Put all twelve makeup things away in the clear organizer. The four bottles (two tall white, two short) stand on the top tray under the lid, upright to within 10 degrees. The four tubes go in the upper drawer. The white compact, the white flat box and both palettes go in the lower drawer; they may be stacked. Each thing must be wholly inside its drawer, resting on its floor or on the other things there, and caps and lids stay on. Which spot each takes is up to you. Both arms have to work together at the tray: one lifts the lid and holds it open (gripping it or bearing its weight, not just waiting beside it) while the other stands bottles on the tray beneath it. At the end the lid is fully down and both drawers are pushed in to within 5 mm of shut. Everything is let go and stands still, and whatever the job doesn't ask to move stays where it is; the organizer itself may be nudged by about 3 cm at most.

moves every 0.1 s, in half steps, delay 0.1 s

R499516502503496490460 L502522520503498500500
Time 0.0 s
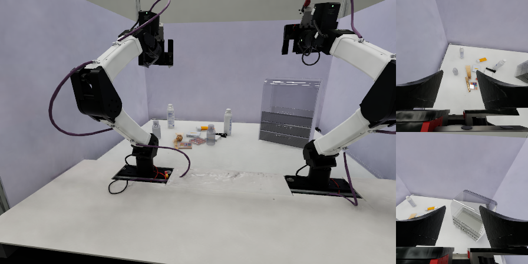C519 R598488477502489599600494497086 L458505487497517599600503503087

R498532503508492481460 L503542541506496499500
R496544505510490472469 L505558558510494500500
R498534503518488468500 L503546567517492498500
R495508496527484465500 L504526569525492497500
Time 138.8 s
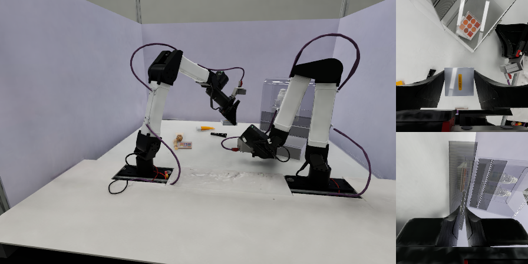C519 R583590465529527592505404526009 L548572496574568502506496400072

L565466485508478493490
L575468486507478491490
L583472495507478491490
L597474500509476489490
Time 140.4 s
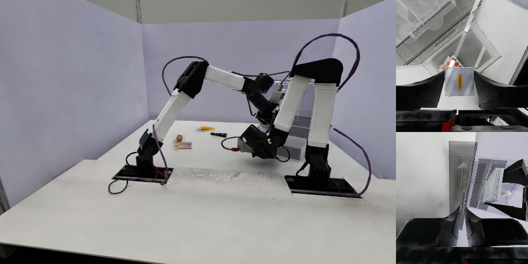C519 R583590465529527592505404526009 L592575482572566520527500404072

L573490491503478492490
L554502489502482494490
L541506497501482496490
L534504502502484494490
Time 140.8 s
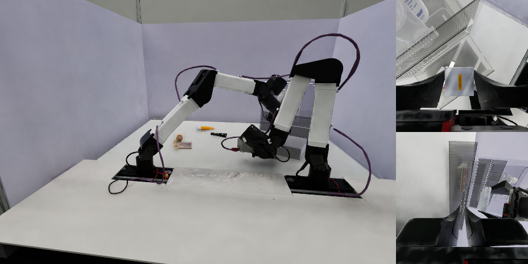C519 R583590465529527592505404526009 L603577477572566523531500405072

L532500505503486492490
L528496507503486492490
L528492504503488492490
L529486505505488491490
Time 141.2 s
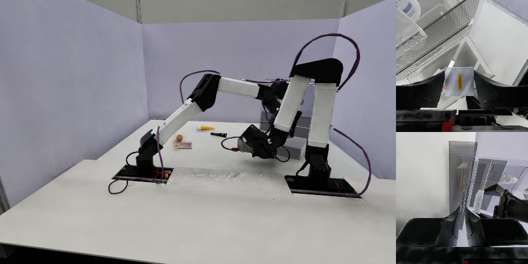C519 R583590465529527592505404526009 L605580478571566526534500406072

L527488501503490492490
L525490497503490492490
L524490499503490492490
L517488501503490492490
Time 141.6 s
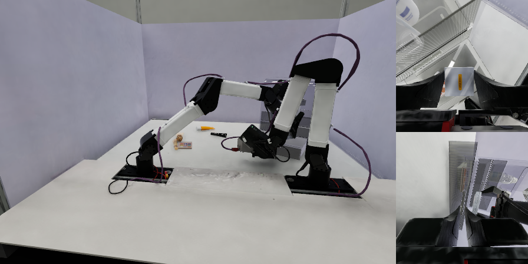C519 R583590465529527592505404526009 L607582477570566526535500406072

L515482504503492492490
L513478506503492492490
L513476506505492491490
L513478506505492491490
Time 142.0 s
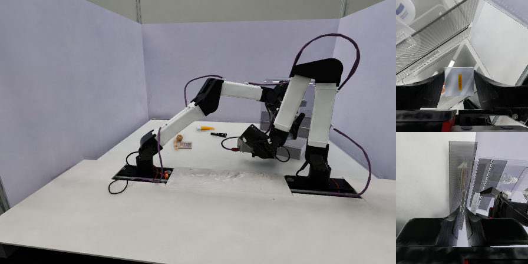C519 R583590465529527592505404526009 L608582477570566527536500407072

L512482507503492492490
L511482506503492492490
L512482504503492492490
L513482506503492492490
L513482506505492491490
L513480506505492491490
L513482506505492491490
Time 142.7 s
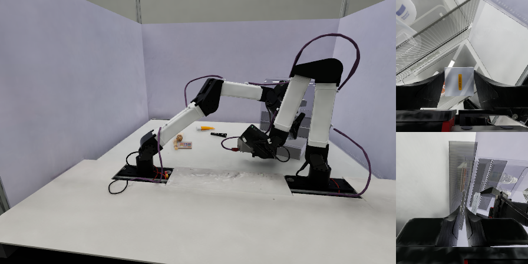C519 R583590465529527592505404526009 L608582477570566527536500407072

L513480506505494491490
L512480504505494491490
L512482504505494491490
L512482504505494491490
L512482504505494491490
L512482504505494491490
L513482506505494491490
L512482504503494492490
L509482502502494494490
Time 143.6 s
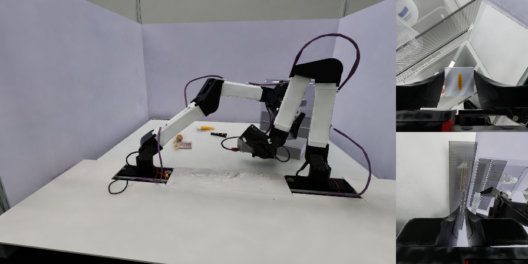C519 R583590465529527592505404526009 L608582478570565528537501407072

L509484502502496494490
L509484502502496494490
L509484502502498494490
L509484502502498494490
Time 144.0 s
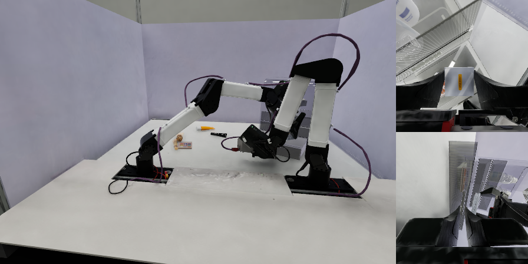C519 R583590465529527592505404526009 L608582478570565529538501407072

L510508500502492494490
L510532500501488493490
L508556499501484493490
L507566498501484493490
L513538500503486490490
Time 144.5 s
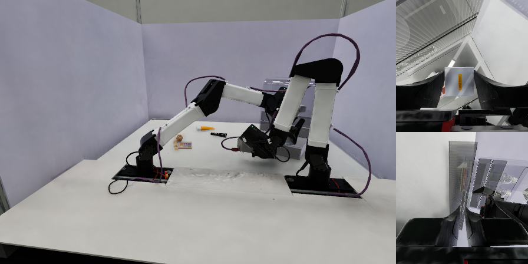C519 R583590465529527592505404526009 L607592477567567532541501409072

L516518505504490488490
L508516506502492491490
L509510507502494491490
L508508506502494494490
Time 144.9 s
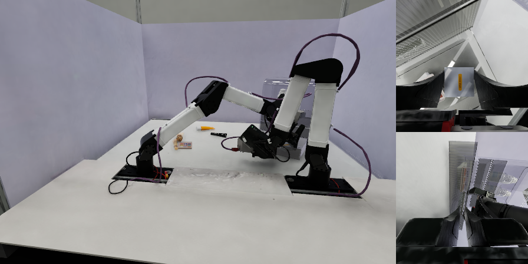C519 R583590465529527592505404526009 L608596476569564534543501410072

L508502506502496494490
L508500506502496494514
L506502505501496496512
L505504504501496498510
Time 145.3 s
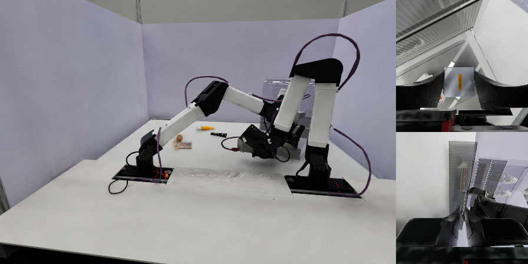C519 R583590465529527592505404526009 L609595476570563534544500410083

L500506503
L500506503
L499506504
L499468504
L501428506
L479398504500492500500
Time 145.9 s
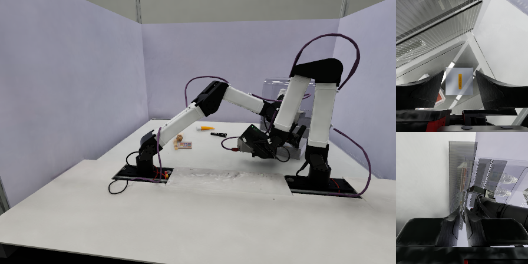C519 R583590465529527592505404526009 L610592477570563535544501410083

L460374502501488498500
L424404496500482503500
L404416493500478503500
L397426495500474500500
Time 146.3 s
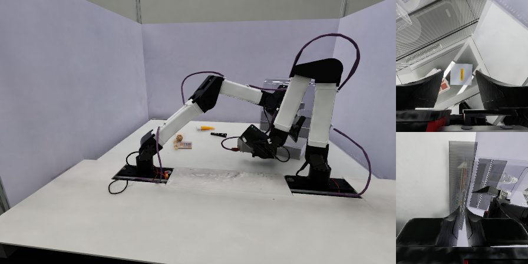C519 R583590465529527592505404526009 L602583476566565538548501412083

L426438500501476496500
L432444502503476492500
L430450501503474492500
L413454497502472494500
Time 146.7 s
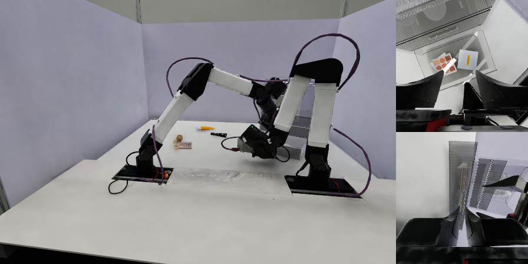C519 R583590465529527592505404526009 L589579475561566544557502418083

L433446498502476491500
L436436500504476488500
L430438501504474488500
L412452499503472492500
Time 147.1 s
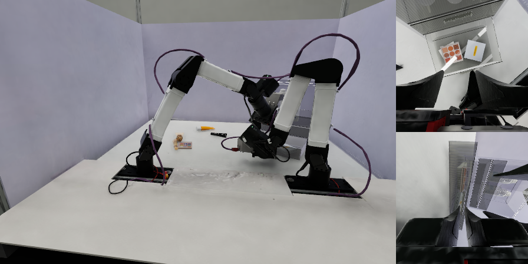C519 R583590465529527592505404526009 L577574474556566550565502424083

L427458499504476495500
L426456500504476495500
L422460499504474495500
L400472495502472501500
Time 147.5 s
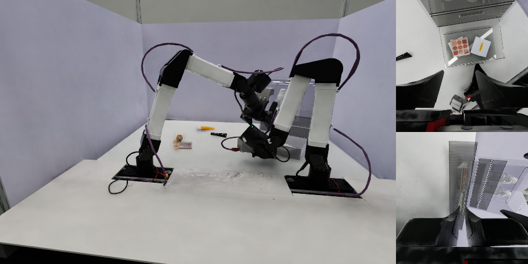C519 R583590465529527592505404526009 L568569473553564555571501430083

L416474497502476501500
L416474497502474501500
L408482496502472501500
L391494493499470504500
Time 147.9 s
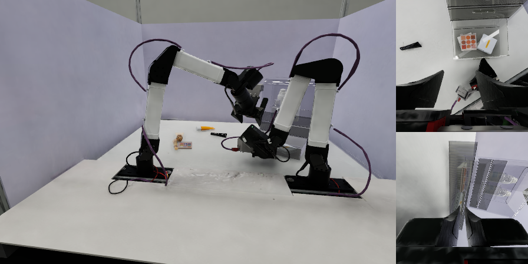C519 R583590465529527592505404526009 L557566472548563560578500438083

L407494495501474506500
L407492498502474504500
L406498497503474502500
L390512494501470506500
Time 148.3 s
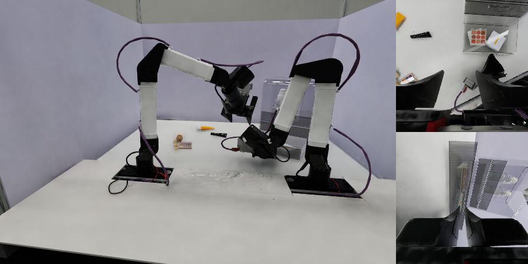C519 R583590465529527592505404526009 L545565471542564565584499446083

L407508495501474506500
L410506498502474504500
L404514498502474504500
L388526496502472507500
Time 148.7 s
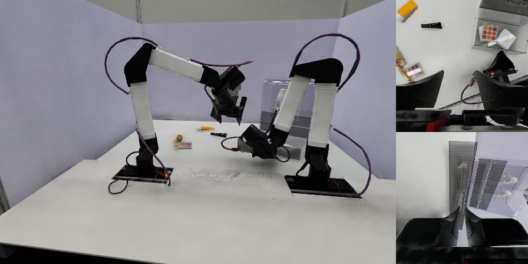C519 R583590465529527592505404526009 L534566469536564568589499454083

L407518498502474507500
L409514499503474505500
L406518500502472507500
L388528496501470508500
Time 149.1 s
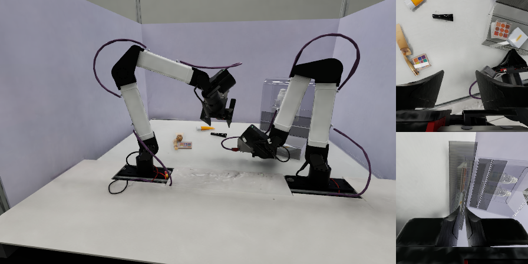C519 R583590465529527592505404526009 L522568468530564571593498463083

L404520498501474508500
L403518500502474507500
L399522502503472510500
L385532501501468511500
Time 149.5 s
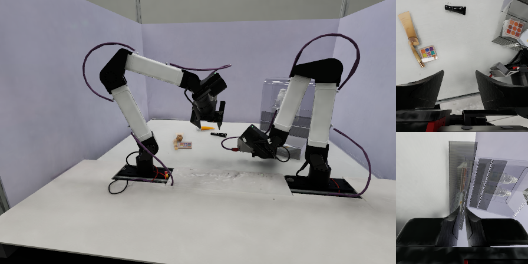C519 R583590465529527592505404526009 L511570466524564573596497471083

L401524503501472511500
L398524503501472511500
L394526502503472512500
L385532501502470514500
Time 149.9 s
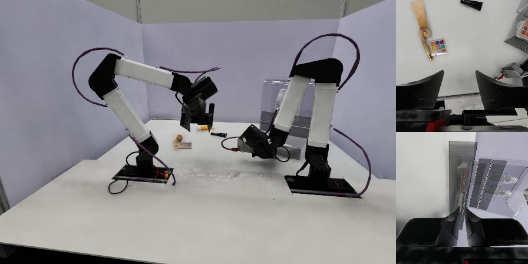C519 R583590465529527592505404526009 L500573465517565574598496481083

L399526502503474512500
L424530516503480512500
L445538525502484514500
L458542531502488514500
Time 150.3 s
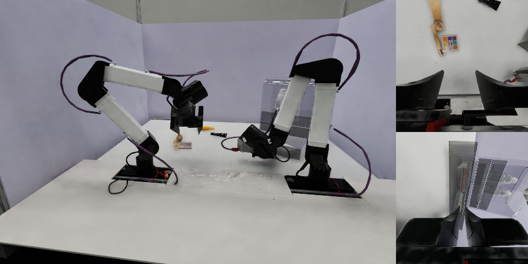C519 R583590465529527592505404526009 L489577466509565575600497492083

L473534527503494512500
L484528523503500510500
L488524518501502508500
L488524516499502507500
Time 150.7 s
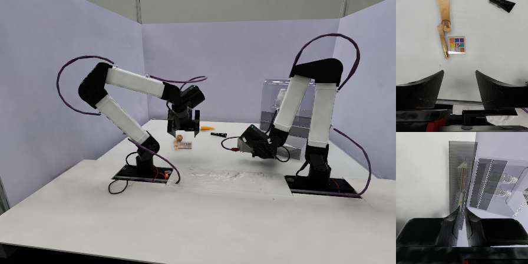C519 R583590465529527592505404526009 L486581470505564576600499495083

L489522514499500507500
L490522513499500507500
L489522511499500507500
L488520508498500509500
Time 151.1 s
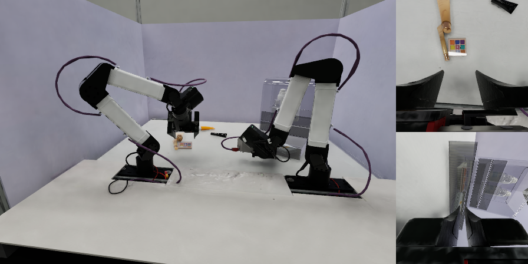C519 R583590465529527592505404526009 L486582472505564577600498495083

L489516504498500509500
L490512503498500509500
L490510500498500509500
L488510499498500509500
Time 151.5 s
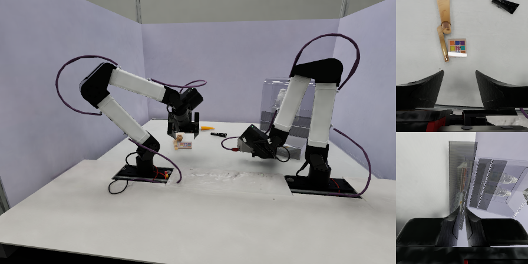C519 R583590465529527592505404526009 L486583473505564577600498495083

L488510499497500508500
L488512499497500508500
L488510499498500509500
L487510500498500509500
L486510499498500509500
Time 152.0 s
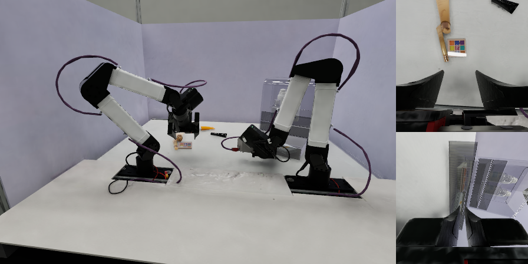C519 R583590465529527592505404526009 L486583473505564577600498495083

L486510499498500509500
L486510499498500509500
L487510500498500509500
L486510499498500509500
L486510499498498509500
L486510499497498508500
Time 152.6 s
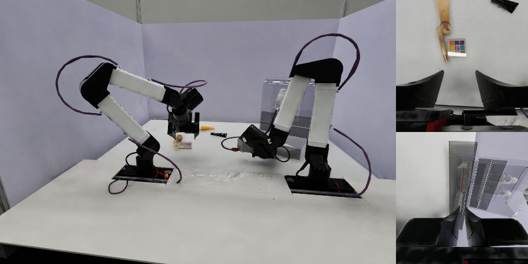C519 R583590465529527592505404526009 L486583473505564577600498494083

L486510499497498508500
L486510499497498508500
L486510499498498509500
L486510499498498509500
L487510500498498509500
L488510499499500507500
L488508499499500507500
L488508499499500507500
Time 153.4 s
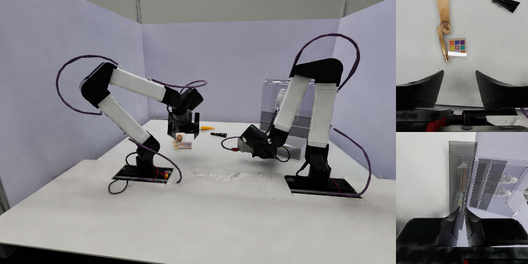C519 R583590465529527592505404526009 L486583473505564576600499494083

L488508499499498507500
L488506499499498507500
L489502507499516507500
L490498515498532509500
L494494521497546508500
L503490522497558508500
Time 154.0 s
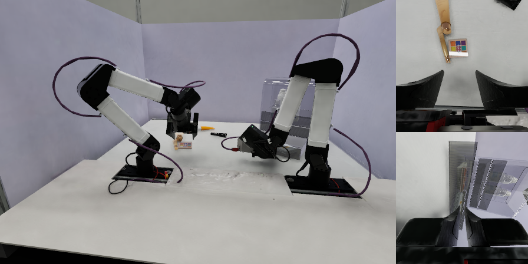C519 R583590465529527592505404526009 L483582475511565575599500486083

L515492520498566509500
L520496516498572509500
L523494513497574508500
L524490514498576506500
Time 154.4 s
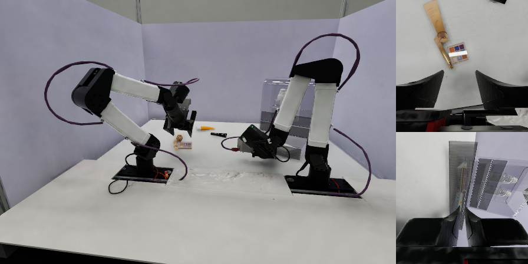C519 R583590465529527592505404526009 L483582479526568569593501464083

L526486515499576504500
L532474520502578501500
L536462526505578497500
L536458526507576495500
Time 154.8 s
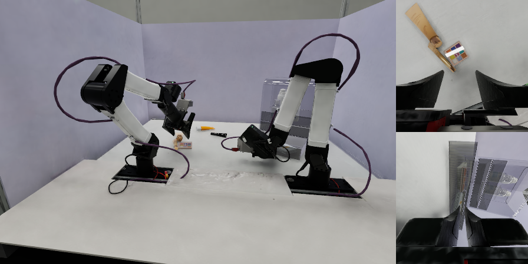C519 R583590465529527592505404526009 L482583482541572556580501440083

L532460520505576497500
L527466514502576497500
L524470511500576497500
L522472507500574497500
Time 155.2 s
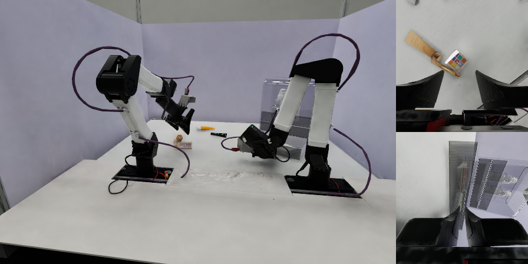C519 R583590465529527592505404526009 L484579487556572542559502419083

L522474505498574496500
L522476502498572496500
L520482501497572495500
L520490498495570496500
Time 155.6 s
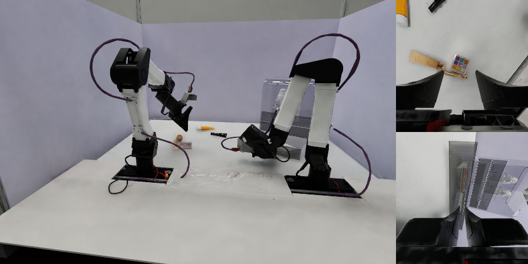C519 R583590465529527592505404526009 L485577493565573520528502404083

L521506489495556493500
L519516482493540492500
L519518476495526491500
L518514481495518491500
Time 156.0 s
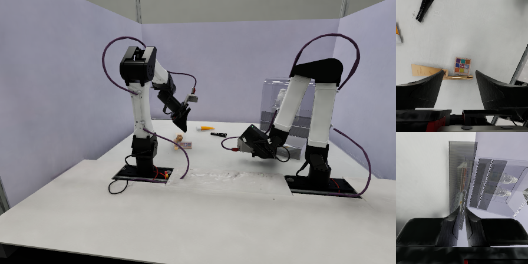C519 R583590465529527592505404526009 L486580494567574509511502401083

L518514484493514492500
L518518484492512491500
L521520483492512491500
L521520483492512491500
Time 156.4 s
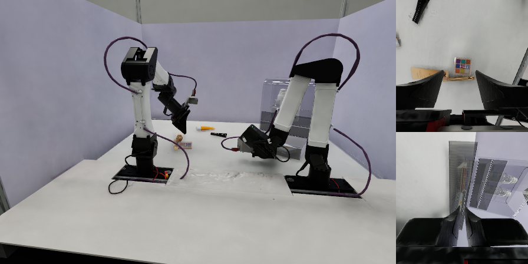C519 R583590465529527592505404526009 L486582494567574507507502400083

L519520482492510491500
L518514481492508491500
L516510480492508491500
L518504481492508491500
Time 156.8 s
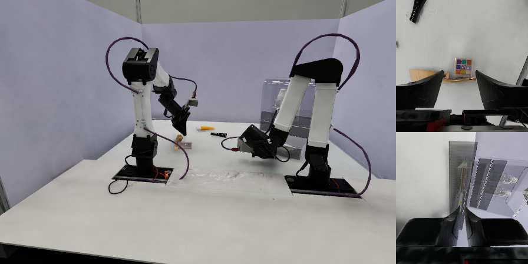C519 R583590465529527592505404526009 L487584495567574506506503400083

L517504478492506491500
L517504478492506491500
L517502478490506490500
L517500478489506491500
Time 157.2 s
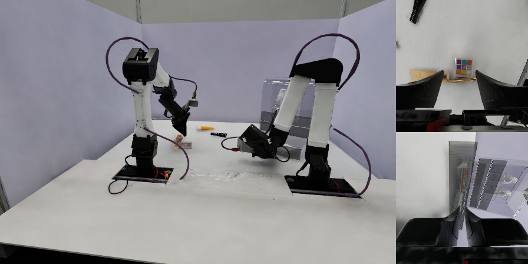C519 R583590465529527592505404526009 L487584495567574506505503400083

L516500480489506491500
L515500478489506491500
L515500478491506493500
L515498478492506491500
L515498478492504491500
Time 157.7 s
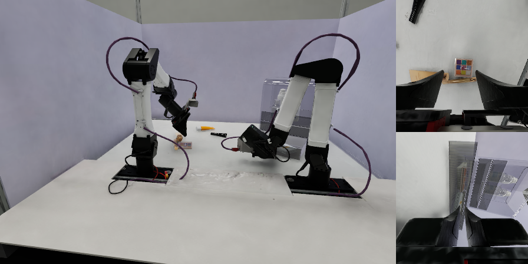C519 R583590465529527592505404526009 L487585495567574506505503400083

L516498480492504491500
L515498478489504491500
L515498478489504491500
L515498478489504491500
L516498477489506491500
L516498477489504491500
L516498477489504491500
L515498478489504491500
L515498478489504491500
L515498478489504491500
L516498477489504491500
L515498478489504491500
L513500480491504493500
L512500479491504493500
L511502480491504495500
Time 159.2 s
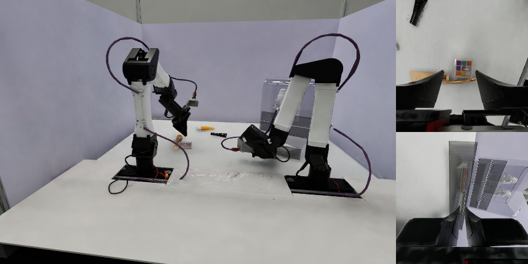C519 R583590465529527592505404526009 L488584495568573505505503400083

L511502480491504495500
L513508477489504494500
L518514474489506494500
L524528473488506493500
L530538472487504494500
